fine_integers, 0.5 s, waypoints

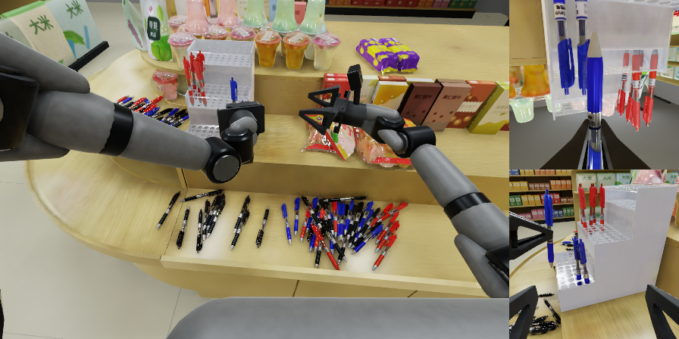R 623 -74 325, 38 93 0, 93 -38 -1, 89. L 605 110 325, 95 25 -20, -25 97 2, 9. Base. Camera 65 59 663, 70 0 -72, 0 -100 0
62345,-7430,32463,-14926,-9938,-14787,8900,60522,10959,32454,-2134,17670,1960,938,0,0,0

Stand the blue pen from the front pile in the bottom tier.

62345,-7432,32485,-14924,-9938,-14789,8897,63037,10208,31371,-2020,16573,2000,0,-1,0,7
